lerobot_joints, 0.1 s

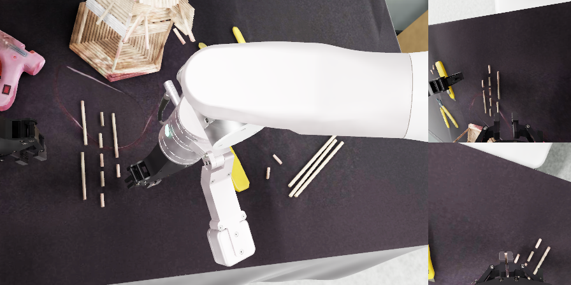R joints 92 10 -117 -85 -17 -31 54, 362 17 47, -1 4 -100, -34 94 4, 3. L joints -87 61 110 -93 37 -50 -16, 386 176 89, 0 -57 -82, 0 82 -57, 18. Camera 159 184 709, 34 -35 -87, -13 -94 32
{"right_j1.pos": 92.1, "right_j2.pos": 10.3, "right_j3.pos": -117.4, "right_j4.pos": -85.1, "right_j5.pos": -16.6, "right_j6.pos": -30.8, "right_j7.pos": 53.8, "right_grip.pos": 4, "left_j1.pos": -87.2, "left_j2.pos": 60.6, "left_j3.pos": 110.4, "left_j4.pos": -92.7, "left_j5.pos": 37.3, "left_j6.pos": -49.9, "left_j7.pos": -16.3, "left_grip.pos": 25}

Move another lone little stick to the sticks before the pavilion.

{"right_j1.pos": 87.6, "right_j2.pos": 2.9, "right_j3.pos": -114.8, "right_j4.pos": -81.4, "right_j5.pos": -9.3, "right_j6.pos": -15.6, "right_j7.pos": 58.8, "right_grip.pos": 0, "left_j1.pos": -87.2, "left_j2.pos": 60.6, "left_j3.pos": 110.4, "left_j4.pos": -92.7, "left_j5.pos": 37.3, "left_j6.pos": -49.9, "left_j7.pos": -16.3, "left_grip.pos": 26}
